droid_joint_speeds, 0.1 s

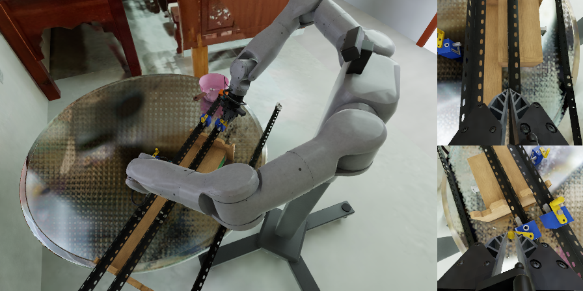R joints 15 -53 -45 -102 89 32 7, 411 -67 143, 15 32 -93, 91 -42 0, 11. L joints 7 -38 21 -61 -29 -2 -64, 461 317 107, 0 -31 -95, -100 1 0, 2. Camera 120 640 940, 26 -56 -78, -91 -42 0

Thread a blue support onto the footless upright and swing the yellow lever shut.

[-0.13, 0.06, 0.18, -0.17, 0.67, 0.07, -0.85, 1.00, 0.00, 0.00, 0.00, 0.00, 0.00, 0.00, 0.00, 1.00]
